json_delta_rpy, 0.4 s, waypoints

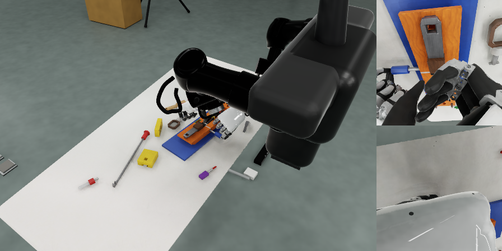R 267 -4 17, 5 30 -95, 16 94 31, 0, tips -36 136 215, -32 151 203, -40 120 158, -60 125 150, -80 130 142. L 380 5 77, -11 -49 -86, 98 -22 1, 46, tips 36 112 225, 30 175 207, 41 123 159, 61 128 151, 82 134 144. Camera -118 796 841, 43 -62 -65, -82 -57 0

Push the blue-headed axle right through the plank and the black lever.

{"right": {"position": {"x": 0.1, "y": 0.1, "z": 0.2}, "rotation": {"roll": 0.0, "pitch": 0.1, "yaw": 0.1}, "thumb": {"thumb_x": 0.1, "thumb_y": 0.1, "thumb_z": 0.0}}, "left": {"position": {"x": -0.7, "y": 7.3, "z": -32.8}, "rotation": {"roll": 0.7, "pitch": 0.0, "yaw": -0.6}, "grip": 0.45, "thumb": {"thumb_x": 0.0, "thumb_y": -0.1, "thumb_z": 0.0}, "index": {"index_x": 0.0, "index_y": 0.1, "index_z": 0.0}}}
